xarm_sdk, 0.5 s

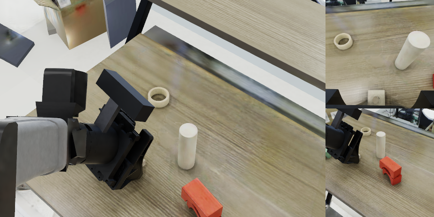R 237 97 13, 72 -14 -68, -17 -99 3, 43. Camera -18 -200 621, 49 42 -76, 65 -76 0
arm.set_servo_cartesian([237.5, 97.0, 13.3, 177.9, -46.7, -8.0])
arm.set_gripper_position(490)

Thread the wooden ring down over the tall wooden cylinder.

arm.set_servo_cartesian([265.8, 115.8, 113.7, 182.0, -47.1, -2.2])
arm.set_gripper_position(557)
